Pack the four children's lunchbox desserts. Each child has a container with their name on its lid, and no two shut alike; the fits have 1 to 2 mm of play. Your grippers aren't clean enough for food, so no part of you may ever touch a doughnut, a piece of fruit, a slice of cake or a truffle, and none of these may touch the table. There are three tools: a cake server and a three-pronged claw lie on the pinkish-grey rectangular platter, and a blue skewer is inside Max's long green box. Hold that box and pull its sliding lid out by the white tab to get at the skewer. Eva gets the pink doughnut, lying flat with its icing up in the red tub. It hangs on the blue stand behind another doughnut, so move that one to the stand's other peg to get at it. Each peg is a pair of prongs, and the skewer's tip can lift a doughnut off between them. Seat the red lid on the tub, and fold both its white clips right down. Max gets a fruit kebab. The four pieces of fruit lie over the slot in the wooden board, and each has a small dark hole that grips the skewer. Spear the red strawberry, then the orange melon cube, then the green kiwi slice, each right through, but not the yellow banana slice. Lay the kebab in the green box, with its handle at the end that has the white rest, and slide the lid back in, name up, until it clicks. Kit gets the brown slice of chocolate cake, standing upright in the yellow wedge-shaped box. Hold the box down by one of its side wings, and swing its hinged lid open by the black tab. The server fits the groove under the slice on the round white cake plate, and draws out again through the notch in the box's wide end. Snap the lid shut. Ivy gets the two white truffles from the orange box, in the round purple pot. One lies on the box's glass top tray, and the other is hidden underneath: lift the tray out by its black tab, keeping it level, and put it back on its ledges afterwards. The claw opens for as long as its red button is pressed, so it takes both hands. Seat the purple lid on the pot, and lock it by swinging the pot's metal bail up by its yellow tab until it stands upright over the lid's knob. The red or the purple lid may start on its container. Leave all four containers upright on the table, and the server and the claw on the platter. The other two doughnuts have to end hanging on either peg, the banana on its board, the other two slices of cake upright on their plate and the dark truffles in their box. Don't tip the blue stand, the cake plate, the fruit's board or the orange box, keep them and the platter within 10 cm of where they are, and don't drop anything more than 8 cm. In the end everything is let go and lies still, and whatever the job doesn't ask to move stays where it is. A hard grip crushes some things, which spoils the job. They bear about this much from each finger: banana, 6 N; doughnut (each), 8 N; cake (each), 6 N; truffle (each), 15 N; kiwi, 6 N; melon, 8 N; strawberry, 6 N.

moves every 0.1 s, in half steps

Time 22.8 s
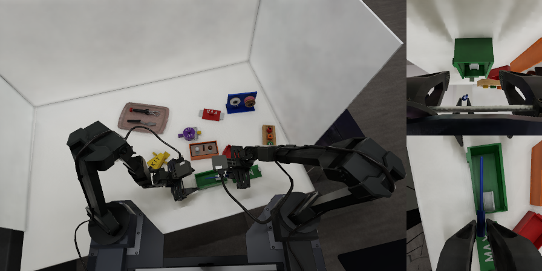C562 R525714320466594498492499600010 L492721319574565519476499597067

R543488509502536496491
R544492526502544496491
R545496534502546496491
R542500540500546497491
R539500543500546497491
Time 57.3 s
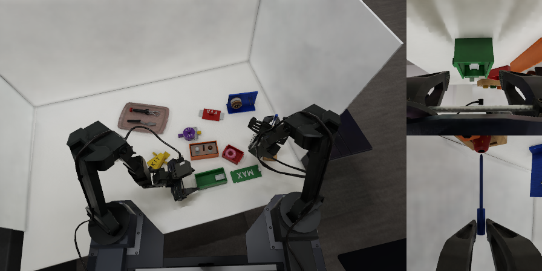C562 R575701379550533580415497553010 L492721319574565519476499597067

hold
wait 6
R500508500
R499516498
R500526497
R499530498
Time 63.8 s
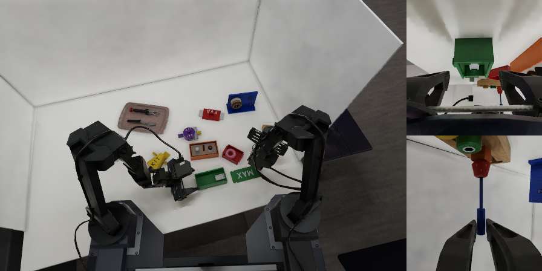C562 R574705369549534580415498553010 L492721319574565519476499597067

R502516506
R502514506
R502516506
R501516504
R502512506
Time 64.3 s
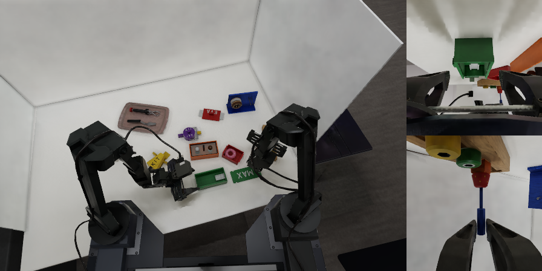C562 R574708369549534580415498553010 L492721319574565519476499597067

R502506506
R504502505
R504500505
R501500504
R501498504
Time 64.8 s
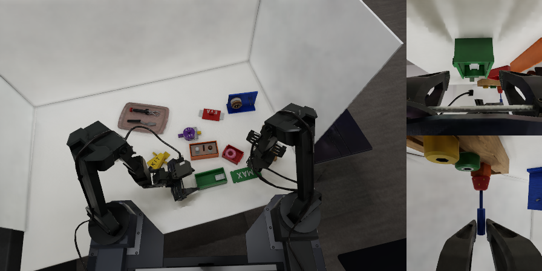C562 R573709370549534580415498553010 L492721319574565519476499597067

R502498503
R502498503
hold
hold
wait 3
R498486501
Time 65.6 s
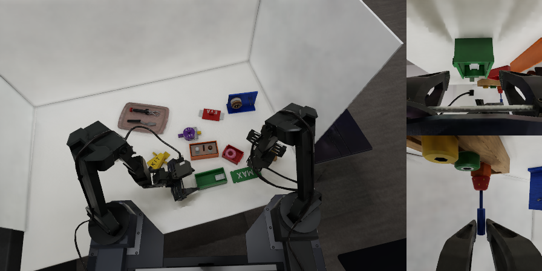C562 R574709370549534580415497553010 L492721319574565519476499597067

R500474503
R499448498
R501430492
R500450472
R498480458
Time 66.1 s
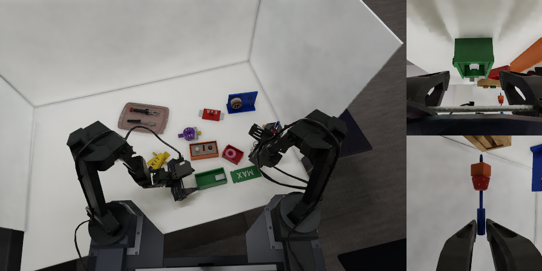C562 R574698368550533580416495555010 L492721319574565519476499597067

R494498457
R495500461
R497500467
R497500480
R497508487
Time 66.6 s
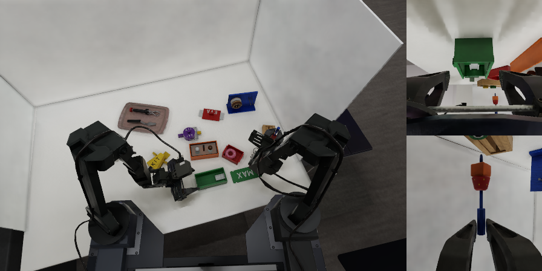C562 R573698363550534580416496554010 L492721319574565519476499597067

R500514490
R500518490
R498520491
R497518492498496497491
R497512492498496497491
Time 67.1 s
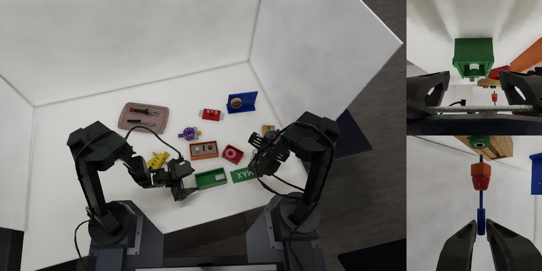C562 R573700362550534580416495555010 L492721319574565519476499597067

R498508494
R498504494
R498504494
R498504494
R498504494
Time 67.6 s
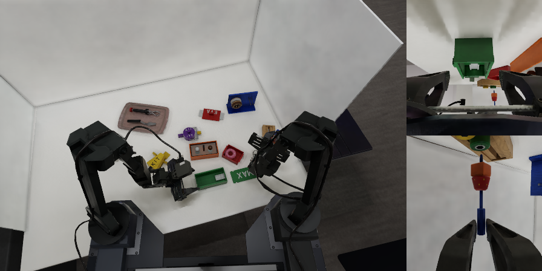C562 R573701361550534580416496554010 L492721319574565519476499597067

R498504497
hold
hold
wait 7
R500506500
R500514500498500501491
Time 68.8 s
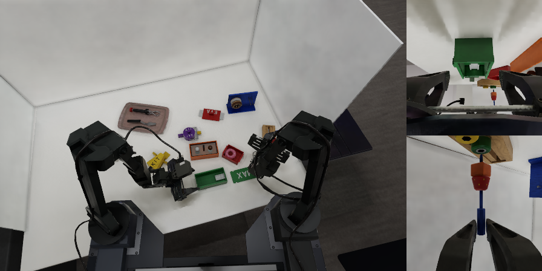C562 R573702361549534580416497554010 L492721319574565519476499597067

R500522500
R498522501
R500518503498500501491
R498514504
R500514503
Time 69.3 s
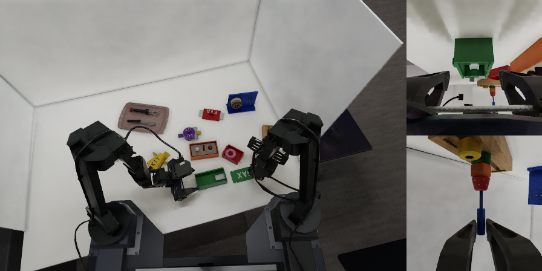C562 R573706360549535580415498553010 L492721319574565519476499597067

R501516504
R501516504
R501512504
R499508506
R499502506
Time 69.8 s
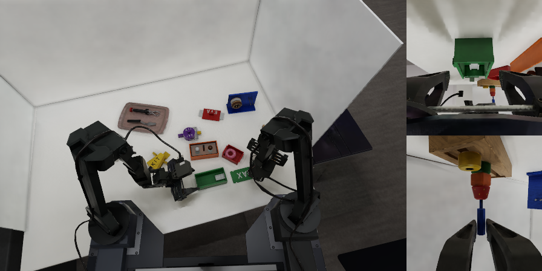C562 R573709360548536580415498552010 L492721319574565519476499597067

R501500504
R501500504
R501500504
hold
hold
hold
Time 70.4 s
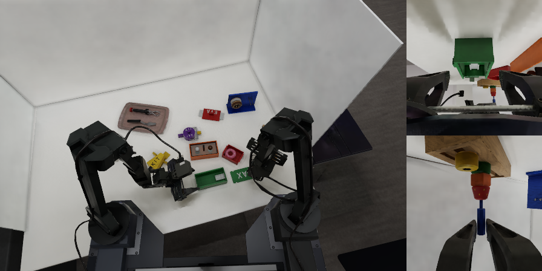C562 R573709361548535580415497553010 L492721319574565519476499597067

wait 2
R501482502
R501464502
R492438496497502505491
R486424488492504509491
R471448477486510521491
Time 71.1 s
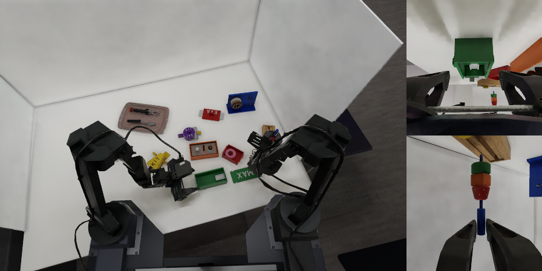C562 R572699360550540577417495556010 L492721319574565519476499597067

R457478468480512529491
R444496468476512534491
R441500468476514534491
R440500469477514536491
R440502469477514536491
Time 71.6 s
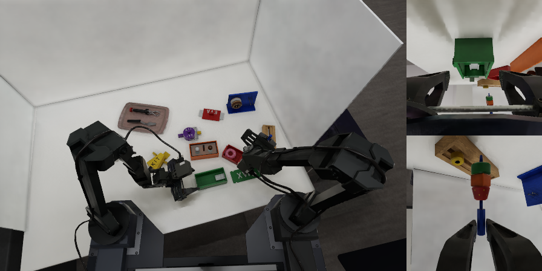C562 R563698353546564561427488568010 L492721319574565519476499597067

R438502470476512537491
R438500470476512537491
R436500471476512537491
R438500470476514534491
R438498473477516536491
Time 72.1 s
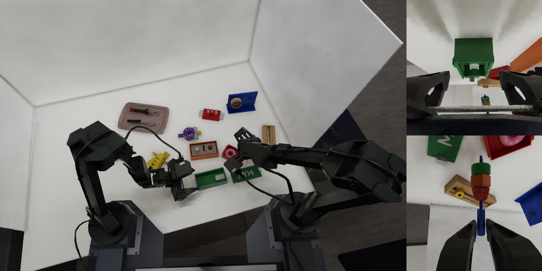C562 R552699345533585542440484578010 L492721319574565519476499597067

R439498472477516536491
R439498472476516537491
R440498473476516537491
R440498473476516537491
R439496474477516539491
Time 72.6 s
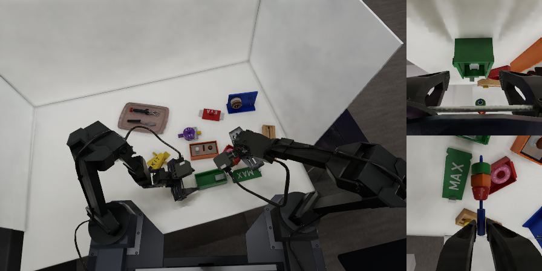C562 R540700338513597521454487588010 L492721319574565519476499597067

R438498473477516539491
R437500476479516537491
R437508476477516536491
R437514476476516537491
R440534476477516536491
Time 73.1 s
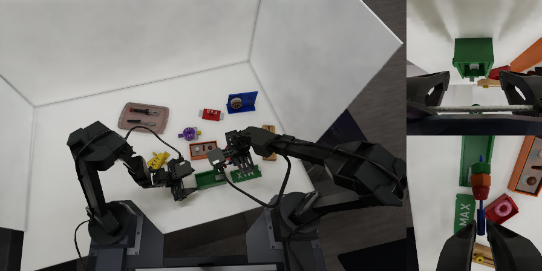C562 R528703331487599503467493594010 L492721319574565519476499597067

R444548475479518535491
R461544480483514524491
R473542486488510517491
R478544489490508513491
R483544491493508511491
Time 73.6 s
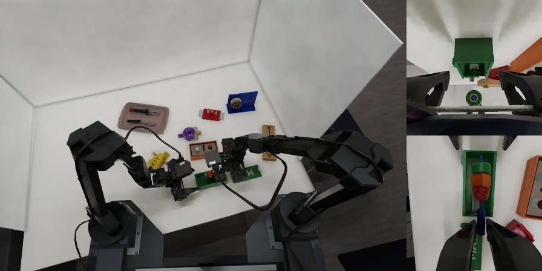C562 R520713326472596493475499597010 L492721319574565519476499597067

R487536493493506508491
R488530494495504507491
R493518495497504505491
R498516497
R497516500
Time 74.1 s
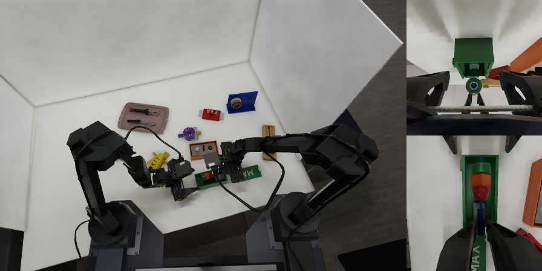C562 R518718326467594492477501597010 L492721319574565519476499597067

R499518498
R499518498
R498518497
R498516497
R498510497
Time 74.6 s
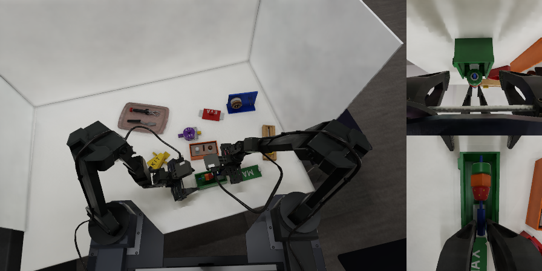C562 R518722326467594492478501598010 L492721319574565519476499597067

R499504498
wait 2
R500502497
hold
R496502498
R493502498501498502491
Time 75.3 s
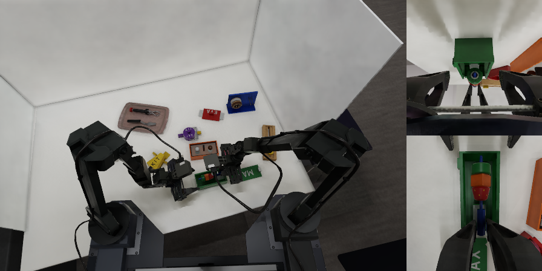C562 R518722326467594492478501598010 L492721319574565519476499597067

R495502497
R495500497
R496500495
R496500495
hold
R496498495
hold
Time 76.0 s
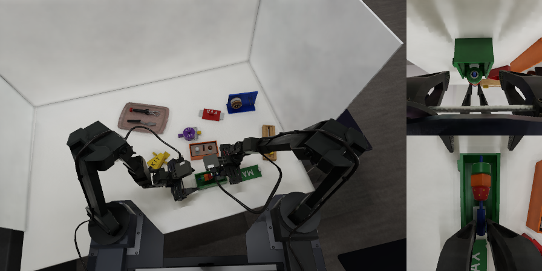C562 R517722325466594492478500597010 L492721319574565519476499597067

hold
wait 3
R500512500
R501524502
R500520500
R503520500
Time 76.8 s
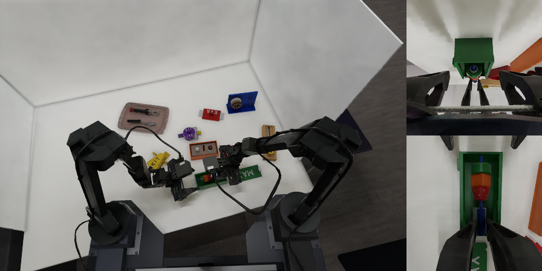C562 R517725325466594492477500597010 L492721319574565519476499597067

R501520502
R501522502
R501516502
R501514502
R503516500
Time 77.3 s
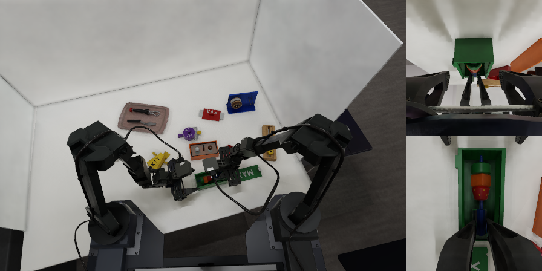C562 R517728325466594492476500597010 L492721319574565519476499597067

R502518503
R503518500
R502512503
R504506502
hold
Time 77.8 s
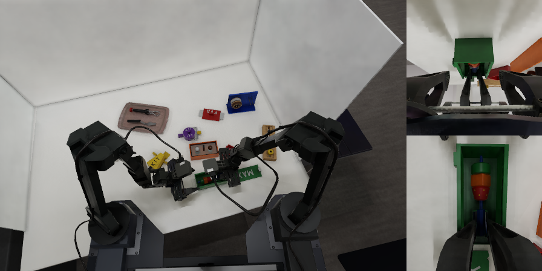C562 R517731325466594492477500597010 L492721319574565519476499597067

R503502500
hold
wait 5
R501500502501500502514
R501500502500500500509
R503500500500502500506
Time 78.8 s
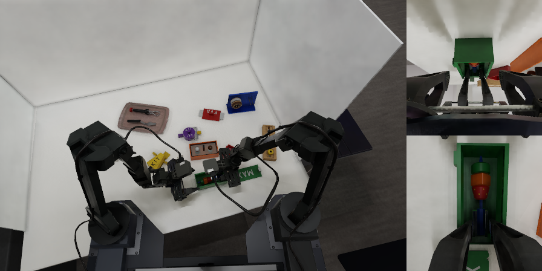C562 R517731325466594492476500597019 L492721319574565519476499597067

hold
R500476500
R498452501
R513442487500504500500
R532446472499508498500
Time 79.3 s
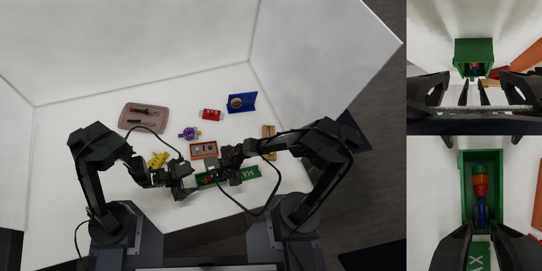C562 R519724324466594492481501598019 L492721319574565519476499597067

R546466461498516497500 L527502509
R553484461499524496500 L556504516498502504500
R555498464498526494500 L573504518498504507500
R551500475497532492500 L551504513
R552500485495538491500 L525500509
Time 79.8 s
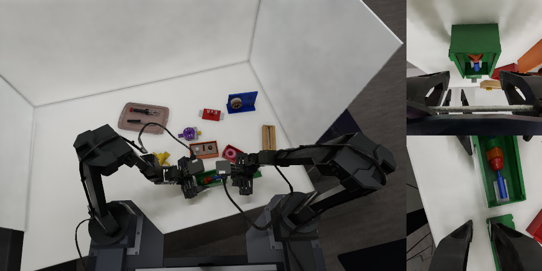C562 R530721316469595497502504600019 L501722321572567517478499598067

R549500491495540491500 L507500505
R549500497495540491500 L505498506
R547500501495540491500 L506496508
R545502505495540491500 L505498506
R544502504495540491500 L505498503
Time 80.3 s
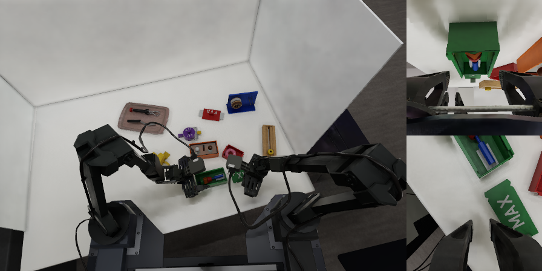C562 R540720315476597502536507593019 L502722321572567517477499597067

R541502506495540491500
R541502506493540491500
R542502508493540491500
R543502506494540489500
R542502508494540489500
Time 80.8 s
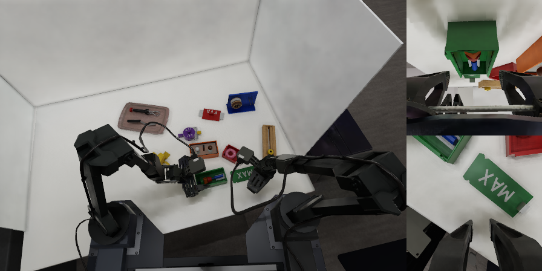C562 R548720317484599504565508575019 L502722322572567518477499597067

R539504510494540489500
R538504513494540489500
R537506514493540491500
R533508519494540492500
R528512532495540491500
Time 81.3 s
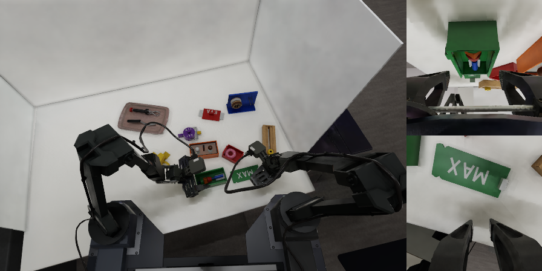C562 R556721319492600503587505549019 L502722322572567517477499597067

R522514541495540491500
R509516547497530492500
R498518545499522496500
R492516542500514497500
R491514537500510497500
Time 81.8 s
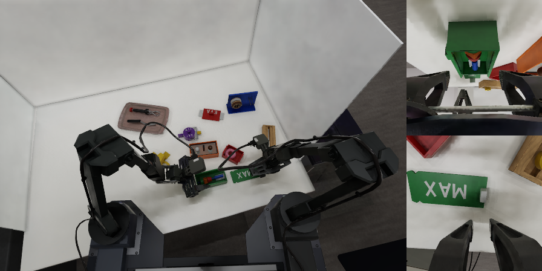C562 R558725326498600500595502530019 L502722322572567517477499597067

R491512530500508497500
R494510528502506499500
R493508526502504499500
R493506526503506500500
R491506525502506499500
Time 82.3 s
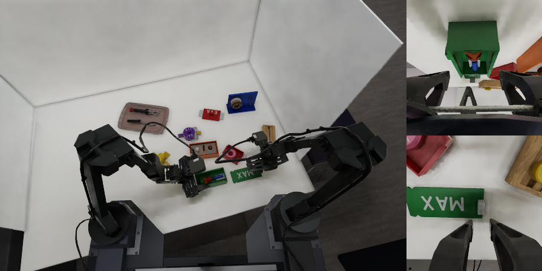C562 R557727330499600500597501524019 L502722322572567517477499597067

R495506522
R495504517
R496502511
R496500511
R496500511
R497498512
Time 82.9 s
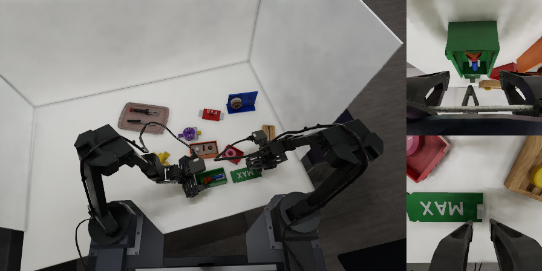C562 R557728331500600499597500523019 L502722322572567517477499597067

R496498511
R496500508
R498500504
hold
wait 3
R498510501500500500509 L500512500
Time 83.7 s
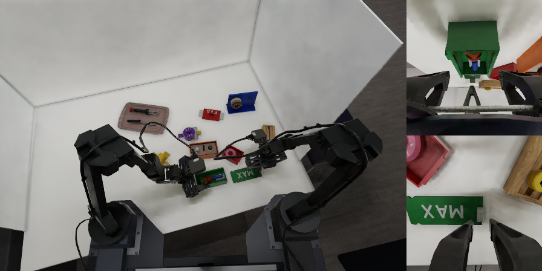C562 R556728333500600500597500523021 L502722322572567517477499597067

R500518500500500500509 L498522501
R500522500500500500505 L500526500
R500518500 L502518503
R500514497 L500518503
R500514497 L502514503
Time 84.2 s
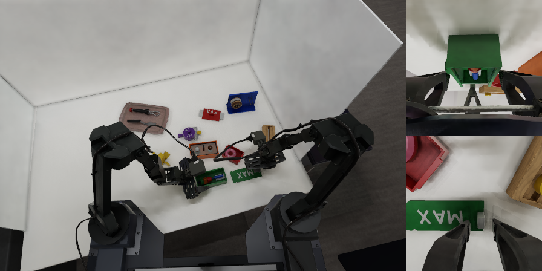C562 R556732333500600500597500523027 L502727321572567517477500597067

R500514497 L501516502
R502514496 L501516502
R502512496 L501514502
R502508499 L500506503
R500504497
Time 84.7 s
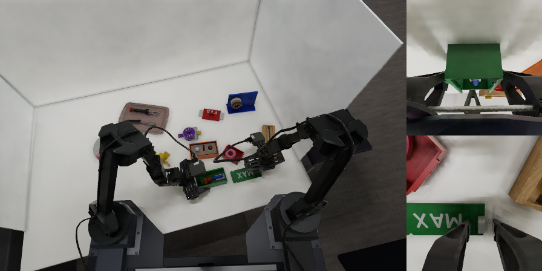C562 R556734333500600500597500523027 L502730321572567517477500597067

hold
hold
R502500499500500500473 L500500500502500499483
R500500497498500501473 L498500501502500499483
R500500497498500501487 L500500500499500498491
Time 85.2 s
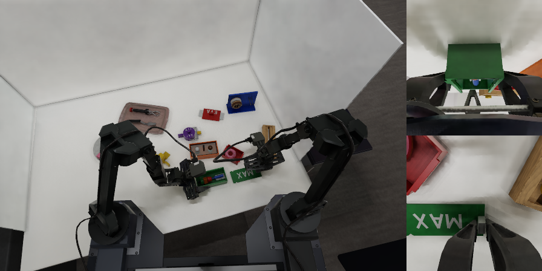C562 R556734333499600500597500523008 L502729322572567517477499597059

R502500499500500500493 L499502498500500500492
R502500499500500500493 L498500501500498500492
R502500499500500500493
hold
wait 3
R502468499
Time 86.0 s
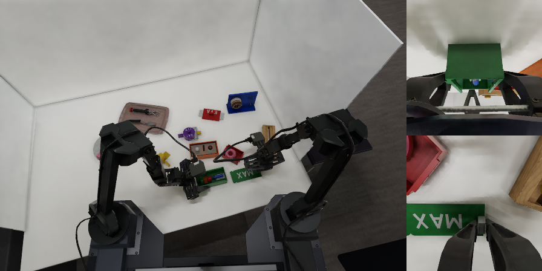C562 R556733333499600500597501523008 L502729322572567518477499597059

R500436500
R481432505502500499493
R462444510502498496493
R459470512
R466490509
